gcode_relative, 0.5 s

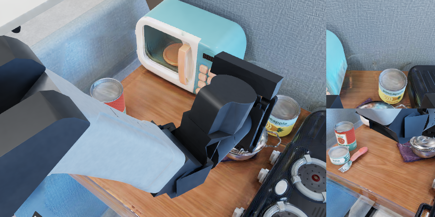R 428 -74 98, 95 0 -31, 1 -100 3, 34. Camera 42 -183 569, 51 40 -76, 61 -79 0

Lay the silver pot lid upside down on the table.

G91 G1 X10.4 Y0.0 Z-11.7 A0.0 B-5.3 C-0.1 S33.6
